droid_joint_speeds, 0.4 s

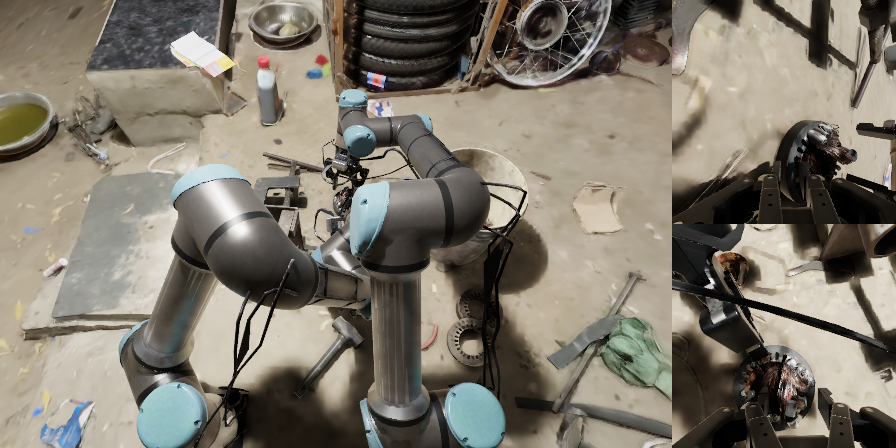R joints 96 -50 72 -103 -86 28, 671 -54 72, -16 6 -98, 37 93 -1, 55. L joints 34 -55 113 -172 -54 37, 595 -78 30, 67 6 -74, 74 7 67, 24. Camera -88 -15 989, 56 -1 -83, -1 -100 1

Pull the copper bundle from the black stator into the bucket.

[0.00, 0.02, 0.03, -0.05, 0.00, 0.00, 0.37, 0.00, 0.00, 0.00, 0.00, 0.00, 0.00, 0.73]
